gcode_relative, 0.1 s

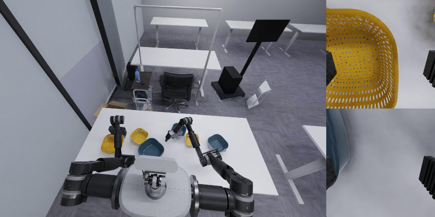R 510 -57 118, -8 33 -94, 64 -71 -30, 80. L 488 419 122, 2 -1 -100, -1 -100 1, 80. Camera -118 -30 1270, 66 5 -75, 9 -100 2

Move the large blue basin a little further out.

T1 G91 G1 X-7.1 Y20.4 Z0.1 A0.6 B-0.1 C2.1 S79.9
